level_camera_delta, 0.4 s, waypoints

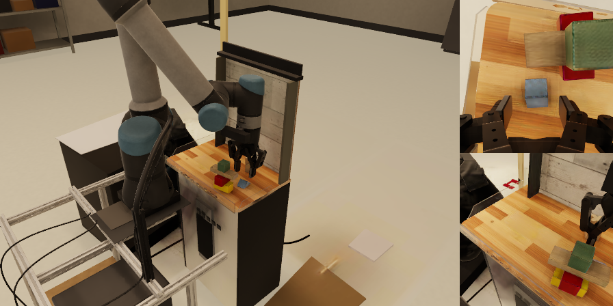R 49 654 977, -6 99 -10, -78 2 63, 48. Camera 713, 0 52 86, 100 0 0

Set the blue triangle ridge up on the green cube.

R500534500500491502501
